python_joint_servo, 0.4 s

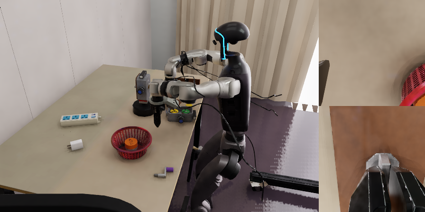R joints -93 -31 94 48 -5 -56 66, 321 -69 53, -2 0 -100, 11 99 0, 7. L joints -94 69 -90 20 0 -56 -71, 277 204 97, -1 -1 -100, -30 96 0, 81. Camera -97 1120 756, 32 -80 -51, -93 -37 0
right.servo_j([-1.623, -0.545, 1.641, 0.841, -0.084, -0.970, 1.155])
right.gripper.move(0.007)
left.servo_j([-1.643, 1.203, -1.566, 0.342, 0.007, -0.974, -1.239])
left.gripper.move(0.081)

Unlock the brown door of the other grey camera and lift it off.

right.servo_j([-1.582, -0.514, 1.650, 0.883, -0.148, -0.955, 1.099])
right.gripper.move(0.000)
left.gripper.move(0.082)
